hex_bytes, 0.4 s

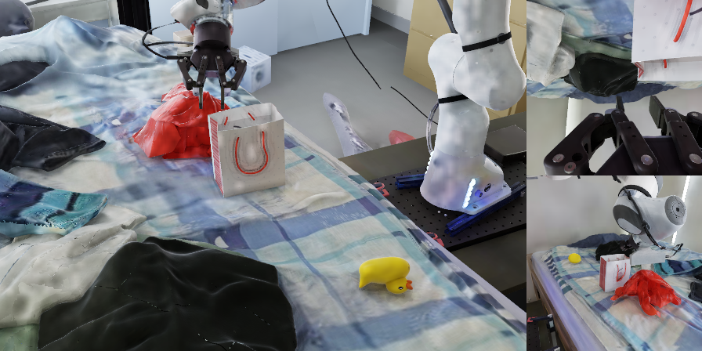R -96 536 1043, 3 52 -85, 100 3 5, 37. Camera 735, 0 56 83, 100 -1 0

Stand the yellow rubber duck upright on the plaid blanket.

7F58027F680F8137FA941
